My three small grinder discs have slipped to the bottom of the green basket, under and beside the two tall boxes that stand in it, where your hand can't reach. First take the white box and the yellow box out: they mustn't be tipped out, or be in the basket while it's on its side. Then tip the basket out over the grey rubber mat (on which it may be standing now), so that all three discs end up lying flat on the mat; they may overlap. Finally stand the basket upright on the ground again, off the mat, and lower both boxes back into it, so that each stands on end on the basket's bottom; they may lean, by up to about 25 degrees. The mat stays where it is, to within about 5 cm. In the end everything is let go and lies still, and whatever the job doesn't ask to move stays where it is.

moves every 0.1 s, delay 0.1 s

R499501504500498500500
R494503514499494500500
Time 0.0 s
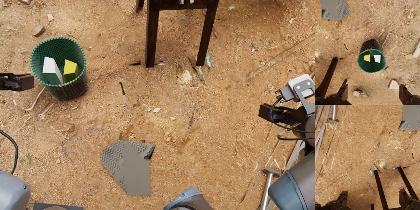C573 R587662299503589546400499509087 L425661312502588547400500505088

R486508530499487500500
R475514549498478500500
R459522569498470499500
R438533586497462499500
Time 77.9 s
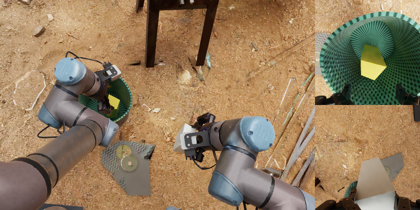C573 R539721289468594512467501405059 L475761332530595506485498599079

L501494501
L501494501
L501494500
L501495500
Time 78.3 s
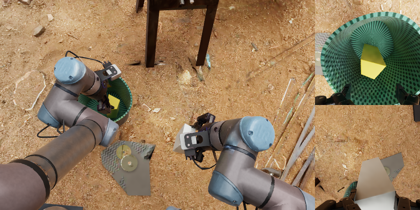C573 R539721289468594512467501405059 L475760332530595506485498599079

L501496500
L501497501
L501497501
L501498501
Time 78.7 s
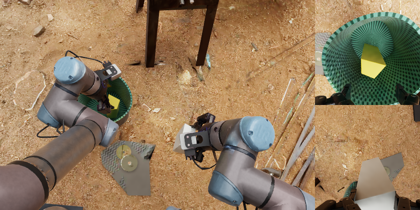C573 R539721289468594512467501405059 L475759332530595506485498599079

L501498501
hold
hold
hold
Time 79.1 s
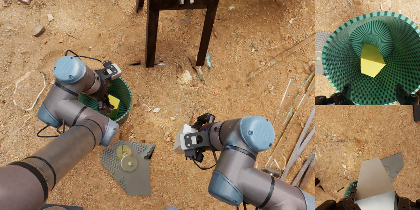C573 R539721289468594512467501405059 L476758332530595507485498599079

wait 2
L485498494
L448492478
L405487453
L374484425
L393488433
L398491422
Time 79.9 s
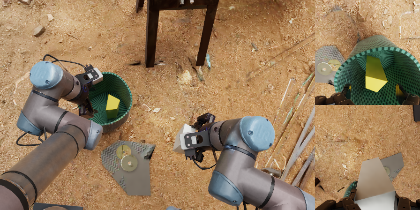C573 R539721289468594512467501405059 L457755324530595507485498599079

L422495431
L446498448
L466499464
L482500479
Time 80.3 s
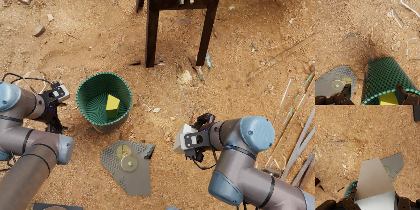C573 R539721289468594512467501405059 L435753308530595507485498599079

L491501489
L496501494
L498501497
L499501498
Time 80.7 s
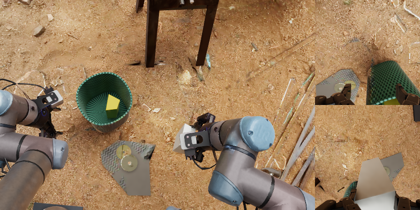C573 R539721289468594512467501405059 L433753305530595507485498599079

hold
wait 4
R498498505
R491493517
R478486536
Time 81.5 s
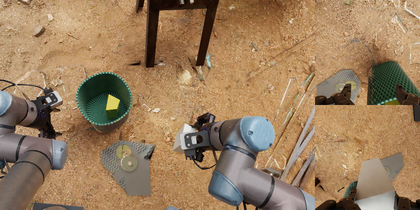C573 R539721289468594512467501405059 L433753305530595507485498599079

R459480558
R434478578
R405481593500499501490
R417487575
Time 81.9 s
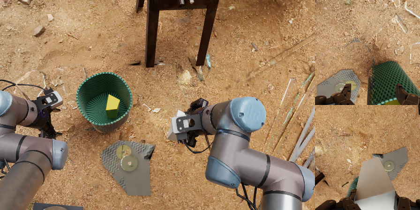C573 R529716304468594512467501405059 L433754305530595506485498599079

R393495576
R371505570500499503490
R392507553
R374514547500499503490
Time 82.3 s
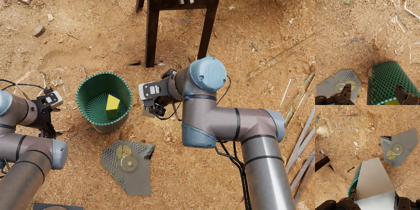C573 R504714323466593512468501405059 L433753305530595507485498599079

R405513530
R394518525500499503490
R395520517499499503490
R407519511499499503490
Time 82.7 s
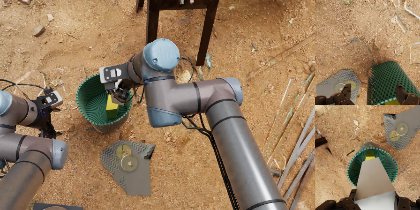C573 R482717331464593512469500405059 L433753305530595507485498599079

R431515506
R457510503
R477506501
R489503500
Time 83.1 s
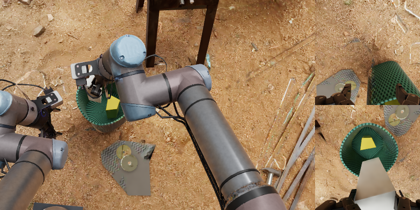C573 R464721334462592511469499405059 L433753305530595507485498599079

R494502500
R497501500
hold
hold
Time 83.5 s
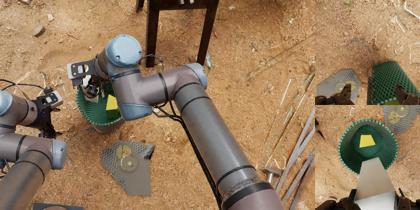C573 R462721334462592511470499405059 L433753305530595507485498599079

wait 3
R499506499500500498490
R497512499499500497490
R495517499499501495490
R494519499498501494490
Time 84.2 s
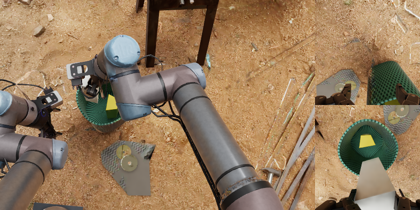C573 R462723334464593510469499405059 L433753305530595507485498599079

R495521499499501495490
R496523499499500497490
R497524499
R498525500
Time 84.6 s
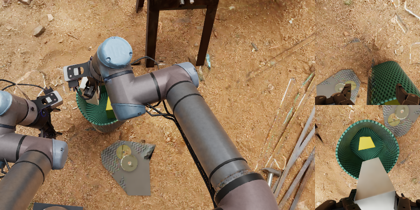C573 R461728334467594510469499405059 L433753305530595507485498599079

R499526499
R499526500
R499526500
R499526500
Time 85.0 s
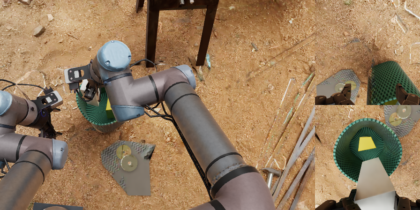C573 R460733334467594509469499405059 L433753305530595507485498599079

R499526500
R499526499
R499526499
R499526499
